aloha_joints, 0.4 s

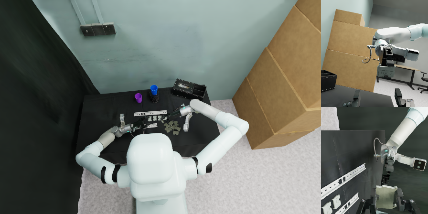R joints 107 56 -129 -92 -29 -58 -23, 374 -76 249, -13 93 -35, 5 36 93, 34. L joints -43 45 79 -75 -87 -29 -64, 397 41 213, 11 -95 30, -97 -4 24, 60. Camera -177 -25 1336, 52 -3 -85, -10 -100 -2
[-0.757, 0.784, 1.372, -1.314, -1.514, -0.509, -1.119, 0.85, 1.863, 0.972, -2.245, -1.601, -0.509, -1.012, -0.406, 0.48]

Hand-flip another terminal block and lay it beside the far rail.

[-0.640, 0.737, 1.323, -1.385, -1.650, -0.619, -1.162, 0.85, 1.806, 0.966, -2.267, -1.655, -0.273, -0.939, -0.454, 0.33]
